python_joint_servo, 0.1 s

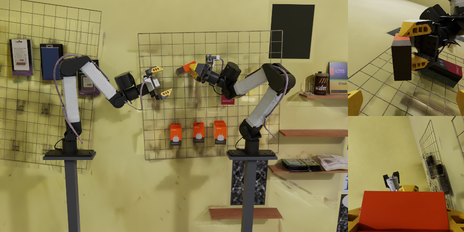R joints 39 57 27 62 -43 41, 148 -135 567, 5 92 40, 96 7 -28, 55. L joints -70 88 37 72 9 68, 126 -15 512, 17 -92 36, -24 -40 -89, 94. Camera -1370 -4 667, 98 -4 -21, -3 -100 1
right.servo_j([0.675, 0.987, 0.467, 1.083, -0.750, 0.719])
right.gripper.move(0.055)
left.servo_j([-1.218, 1.530, 0.647, 1.259, 0.153, 1.191])
left.gripper.move(0.094)

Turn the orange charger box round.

right.gripper.move(0.045)
left.servo_j([-1.233, 1.624, 0.823, 1.211, 0.133, 1.198])
